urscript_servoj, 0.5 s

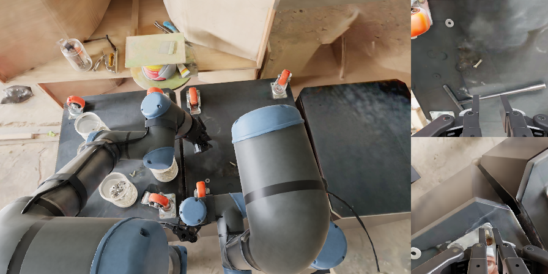R joints 2 -114 -149 -8 81 302, 166 44 27, 16 -1 -99, 51 86 7, 9. L joints -97 -91 -133 -42 63 262, 370 -21 212, 0 -45 -89, 100 0 0, 24. Camera -16 11 1074, 43 -3 -90, -10 -100 -2
servoj([0.0326, -1.9904, -2.5935, -0.1450, 1.4138, 5.2703]) # right
rq_move(228) # right
servoj([-1.6948, -1.5930, -2.3259, -0.7387, 1.1062, 4.5689]) # left
rq_move(184) # left

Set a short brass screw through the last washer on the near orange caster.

servoj([0.0326, -2.0096, -2.5934, -0.1258, 1.4137, 5.2704]) # right
rq_move(247) # right
